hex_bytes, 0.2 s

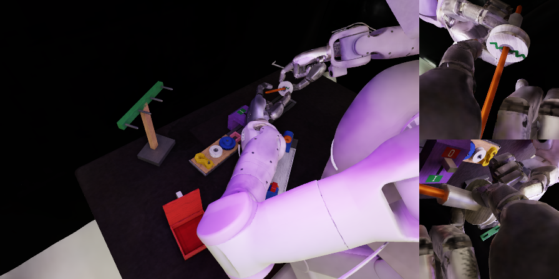R 264 489 667, -42 82 -38, 58 -7 -81, 14, tips -53 -84 193, -47 -102 193, -28 -77 100, -9 -79 93, 10 -87 83. L 222 487 631, 76 4 65, -65 17 74, 59, tips -58 63 199, -55 131 200, -23 75 103, -3 77 97, 16 85 87. Camera 703, 0 75 66, 100 1 0

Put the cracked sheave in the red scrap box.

800800800800800800FFF8008008008008008008008008008008008008008008008188018908008008005B1800800800800800800800800800800800800800800800
